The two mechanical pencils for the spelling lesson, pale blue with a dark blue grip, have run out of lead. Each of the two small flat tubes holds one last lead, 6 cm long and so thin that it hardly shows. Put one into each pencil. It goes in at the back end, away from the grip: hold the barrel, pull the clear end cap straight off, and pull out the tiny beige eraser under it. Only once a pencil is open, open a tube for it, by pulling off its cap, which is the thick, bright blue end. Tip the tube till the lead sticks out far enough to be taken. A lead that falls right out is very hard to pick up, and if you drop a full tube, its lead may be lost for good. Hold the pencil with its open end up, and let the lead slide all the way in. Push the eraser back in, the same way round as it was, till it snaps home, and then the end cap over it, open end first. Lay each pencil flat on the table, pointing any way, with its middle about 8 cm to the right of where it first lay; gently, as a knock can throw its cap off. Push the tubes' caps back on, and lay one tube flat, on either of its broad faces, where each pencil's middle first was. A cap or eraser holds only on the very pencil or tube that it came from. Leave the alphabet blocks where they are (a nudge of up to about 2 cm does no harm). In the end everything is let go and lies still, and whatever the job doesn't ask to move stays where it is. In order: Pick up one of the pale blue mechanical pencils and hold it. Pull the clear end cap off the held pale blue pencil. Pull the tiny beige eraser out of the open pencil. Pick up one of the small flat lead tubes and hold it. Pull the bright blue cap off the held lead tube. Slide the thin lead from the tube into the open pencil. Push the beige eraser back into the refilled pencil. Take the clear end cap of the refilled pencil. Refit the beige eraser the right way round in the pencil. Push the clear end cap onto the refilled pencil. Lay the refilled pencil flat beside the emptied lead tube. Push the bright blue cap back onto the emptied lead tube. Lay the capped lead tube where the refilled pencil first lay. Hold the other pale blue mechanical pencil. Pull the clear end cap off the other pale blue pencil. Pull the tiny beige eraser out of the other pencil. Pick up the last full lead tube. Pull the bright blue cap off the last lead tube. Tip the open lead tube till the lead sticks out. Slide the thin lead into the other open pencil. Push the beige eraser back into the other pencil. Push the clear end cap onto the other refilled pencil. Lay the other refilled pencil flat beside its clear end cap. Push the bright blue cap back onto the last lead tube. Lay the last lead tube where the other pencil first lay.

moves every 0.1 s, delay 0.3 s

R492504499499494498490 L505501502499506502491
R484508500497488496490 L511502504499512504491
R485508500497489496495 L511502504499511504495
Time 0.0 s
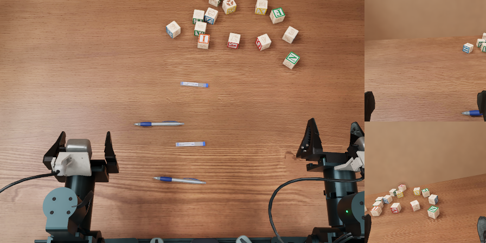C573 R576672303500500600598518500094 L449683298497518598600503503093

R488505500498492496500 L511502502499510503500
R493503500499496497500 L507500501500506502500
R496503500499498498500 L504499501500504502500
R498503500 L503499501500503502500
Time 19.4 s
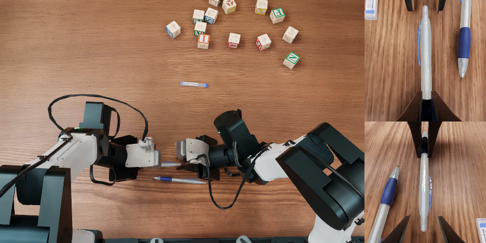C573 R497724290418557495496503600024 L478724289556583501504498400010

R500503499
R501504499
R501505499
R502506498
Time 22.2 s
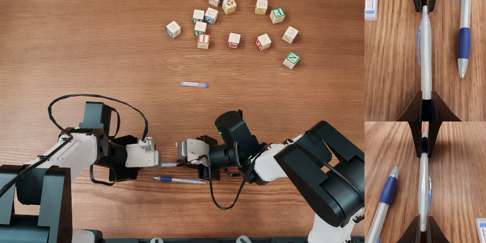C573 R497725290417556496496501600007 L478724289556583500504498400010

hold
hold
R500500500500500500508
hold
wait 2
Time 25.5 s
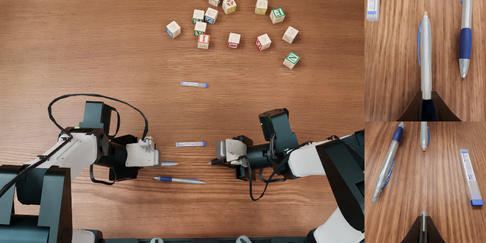C573 R519724291418557498498500600004 L478724289556583501504498400010

R499502497
R500502498
R500502498
hold
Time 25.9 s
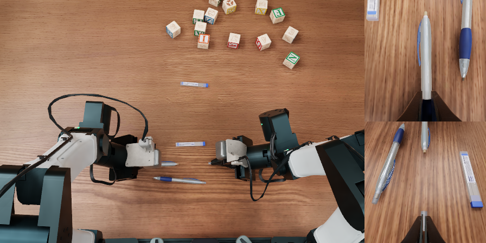C573 R519724291417556498497499600004 L478724289556583501504498400010

hold
hold
hold
hold
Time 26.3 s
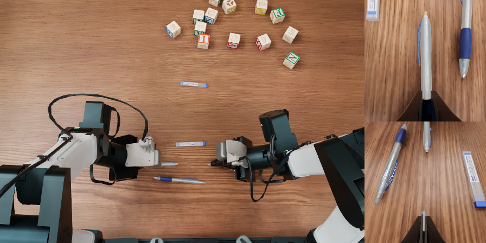C573 R519725290417555497497501600004 L478724289556583501504498400010

R500500500500500500518
R500500500500500500518
R500500500500500500509
hold
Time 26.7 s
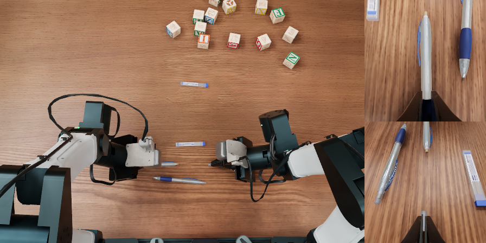C573 R519725290417555497498501600008 L478724289556583501504498400010

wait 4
R500500501
R500499501
R492495503500501499500
R483491504500502499500
R470491505
R464492506500503499500
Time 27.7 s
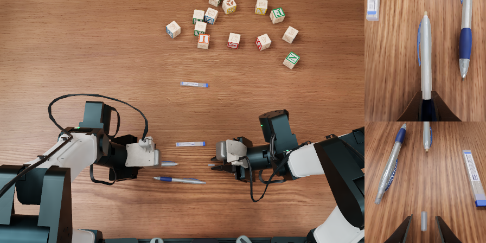C573 R519725290417555497498502600021 L478724289556583501504498400010

R465494508499504498500
R472496510499505498500
R477500510499504498500
R480501508500503498500
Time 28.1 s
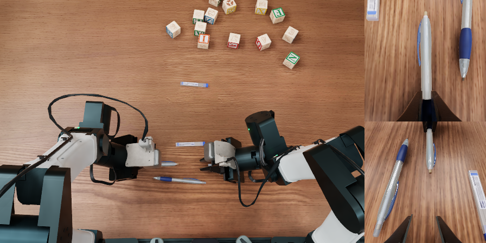C573 R511723289416554496497501600021 L478724289556583501504498400010

R481501508501502498500
R482499508502502499500
R484499508502502499500
R486499507
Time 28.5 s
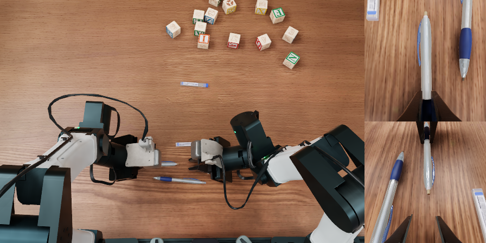C573 R504724289417555496498504600021 L478724289556583501504498400010

R486500507
R486499508503501500500
R487499507503500499500
R489498507503500499500
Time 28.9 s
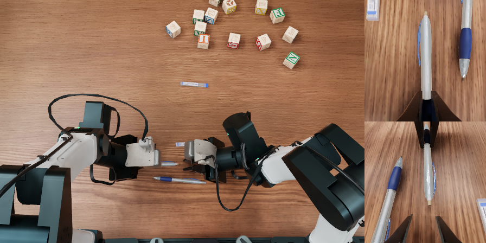C573 R501724289417556496499505600021 L478724289556583501504498400010

R491498507503501499500
R493499506
R494499505
R494498505
